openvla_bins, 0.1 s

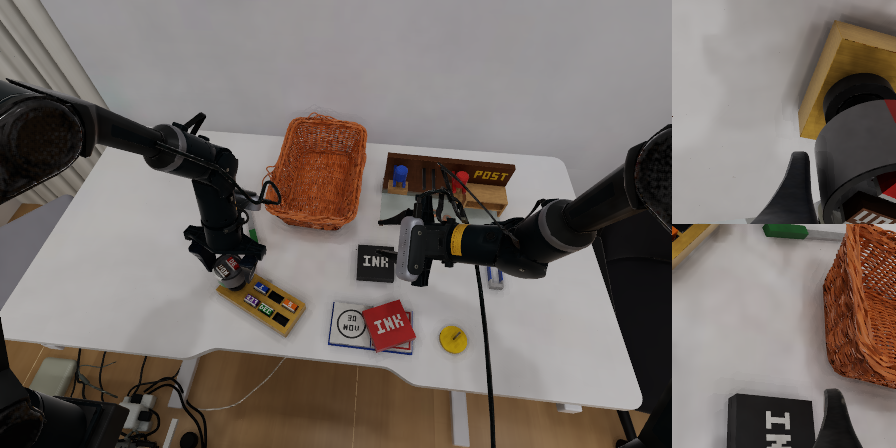R 86 23 621, -70 -3 71, 5 -100 0, 43. L -197 84 666, -8 75 66, 96 25 -16, 70. Camera 681, 0 -56 -83

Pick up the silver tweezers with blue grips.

143 132 132 114 148 143 111 129 119 120 128 128 128 182
